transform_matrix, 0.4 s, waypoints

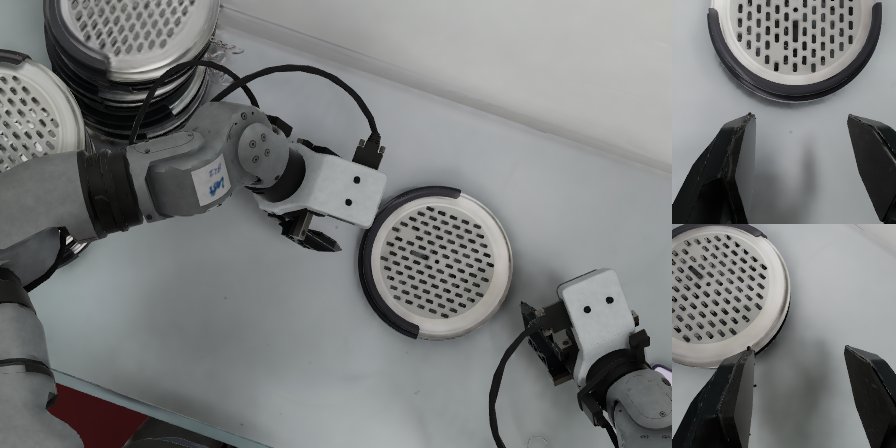R 315 -164 82, 46 54 -71, 75 -66 -1, 50. L 300 43 83, 5 -55 -83, -99 -10 1, 51. Camera 147 -23 991, 16 8 -98, 43 -90 0
right matrix: 0.472 0.752 0.459 0.315 0.527 -0.659 0.537 -0.164 0.707 -0.011 -0.707 0.082; gripper: 0.050
left matrix: 0.090 -0.995 0.051 0.300 -0.827 -0.103 -0.552 0.043 0.555 0.007 -0.832 0.083; gripper: 0.051

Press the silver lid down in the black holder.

right matrix: 0.478 0.747 0.461 0.315 0.532 -0.665 0.525 -0.166 0.699 -0.005 -0.715 0.081
left matrix: 0.100 -0.994 0.054 0.299 -0.831 -0.113 -0.545 0.043 0.548 0.010 -0.837 0.082; gripper: 0.050
